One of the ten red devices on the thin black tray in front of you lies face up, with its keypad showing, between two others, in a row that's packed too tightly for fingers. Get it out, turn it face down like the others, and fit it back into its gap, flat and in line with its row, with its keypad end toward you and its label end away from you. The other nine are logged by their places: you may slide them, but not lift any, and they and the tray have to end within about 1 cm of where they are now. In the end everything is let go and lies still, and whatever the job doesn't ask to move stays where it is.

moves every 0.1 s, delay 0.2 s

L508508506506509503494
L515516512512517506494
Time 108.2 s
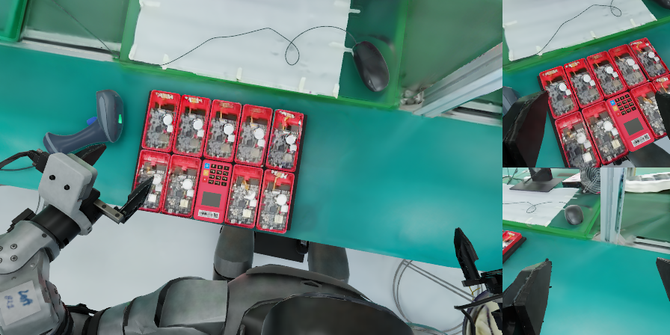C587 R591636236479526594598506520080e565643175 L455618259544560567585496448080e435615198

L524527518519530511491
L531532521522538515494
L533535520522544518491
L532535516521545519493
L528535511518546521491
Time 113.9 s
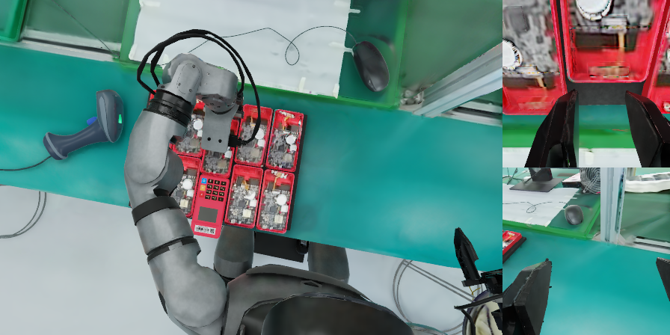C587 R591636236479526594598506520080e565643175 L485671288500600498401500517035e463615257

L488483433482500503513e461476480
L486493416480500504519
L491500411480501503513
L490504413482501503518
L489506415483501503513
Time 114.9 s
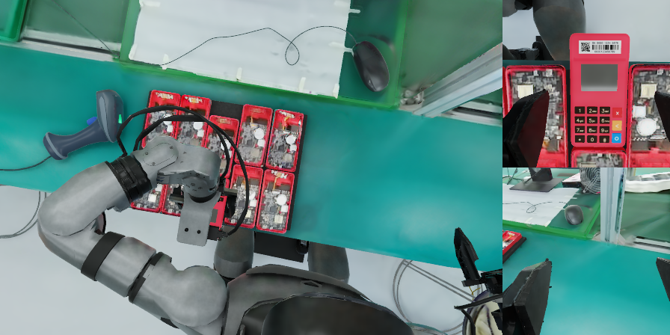C587 R591636236479526594598506520080e565643175 L476664237493591459401500516079e443605240

L496502495
L496502495
L496502495
L497502496
L498501498
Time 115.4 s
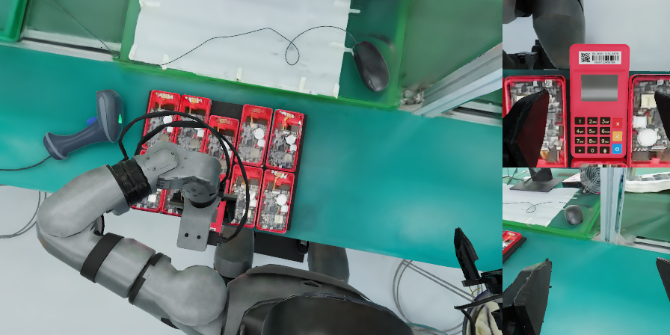C587 R591636236479526594598506520080e565643175 L476665236493590458401499516079e442605240

hold
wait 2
L498507490
L496514480
L496520479
Re501493490 L498523484
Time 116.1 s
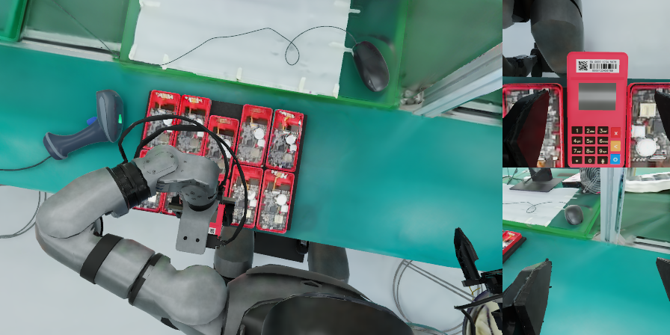C587 R591636236479526594598506520080e565642174 L475666233492590456401499515079e442605239

Re501492488 L499523491
L500522495
R489497512501494503500 L500515499
R479498520500488505500 L499509500
R464499532498480509492 L500503500500501500471
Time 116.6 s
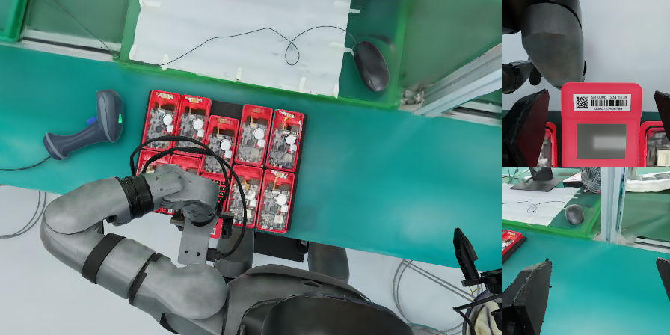C587 R591636237478526594598507521080e566641173 L474676227492590457401499516079e441608238

R454500539497475512492e527497522 L500502499499501500471
R449501541495472515491e529497530 L501497499499501500484
R447503539493472517495 L500494499499500500488
R449505536490474518493 L501485498499500500488
R449508534487475518495 L501479498499500499488
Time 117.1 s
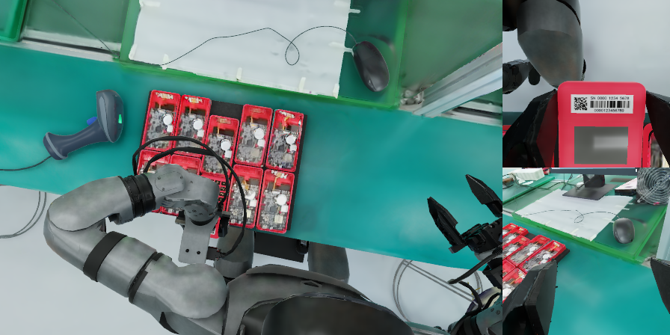C587 R574633253445521581584519552070e576641184 L474677227492590457401499516063e441609238

R451510530484476518492 L506471504502501499490
R452510527482477518494 L510467509504501499490
R454511523480479518492 L526459524512500498490
R456511520479480518495 L538455537518499498490
R458512516477482518493 L551458545522498497490
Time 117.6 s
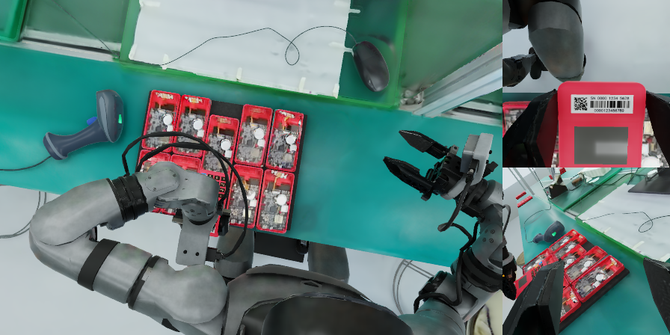C587 R553633269415513551551547572059e581640207 L476666231492592462401498516063e442604238

R460512514476483517495 L555465547522497498490
R463511510474485516492 L559474548520496498490
R466511508474486515494 L562479550519495498490
R475510505478489511495 L552487541513495499490
R482509503483492508500 L540491534509495499490
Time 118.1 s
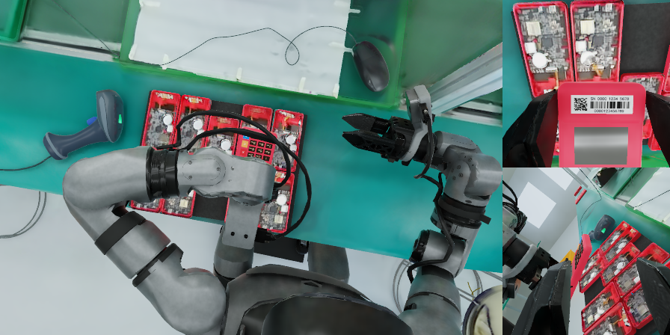C587 R535636276403501524515579560048e575637225 L499651249495600492402496518063e453602251

R491507501490496503500 L521495521505496499490
R495504500496499501500 L510496512503498499490
R498501500 L503496507
Re504497500 L504495504
Re505497500 L503495503
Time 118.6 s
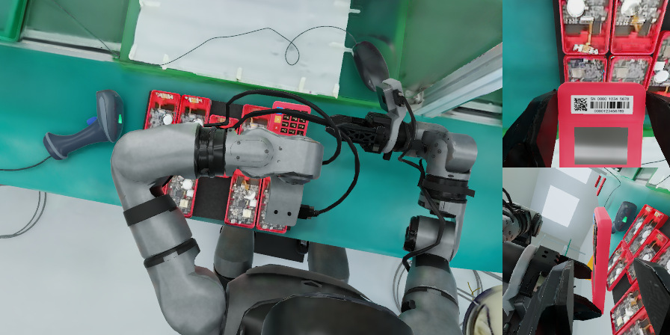C587 R529639276401495515502590544044e572634231 L511649259495600499401495513063e466602259

R498498500 L503496504
R498499501 L503496503
L503497502
L502498501
hold
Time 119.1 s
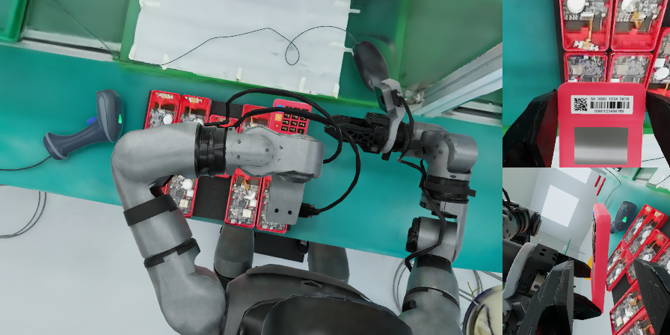C587 R528639276401495515503590544044e573634230 L512648260495600500401495513063e466602259

hold
hold
hold
R492497503500500500495
R484494506500500500495
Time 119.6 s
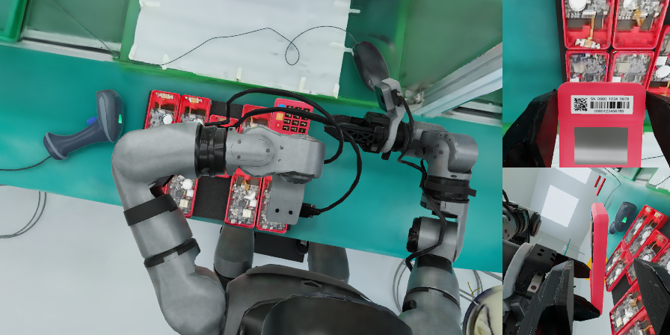C587 R528639277401495515503590545044e572634231 L512648260496600501401496513063e466602259

R477494506500500501491
R474496505500500500493 Le501486499
R479497503500500500488 Le501483498
R485497502500500500491 L498503498
R493498501501500500475 L497504497497499501490
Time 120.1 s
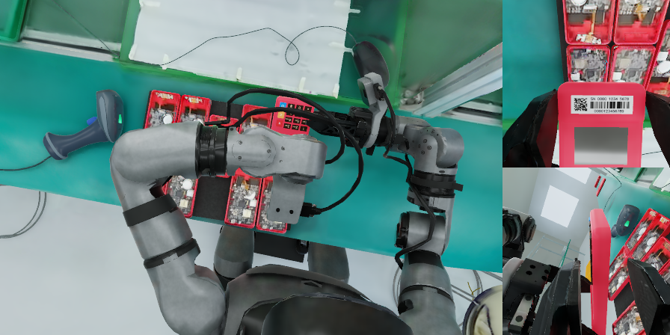C587 R520638279401496515503590544033e568635232 L512647261496600504401496514063e467600259

R496498500501499500479
R498498499501499500491
R498498499501499501493
R498499499500499500493
R498499499500499500493
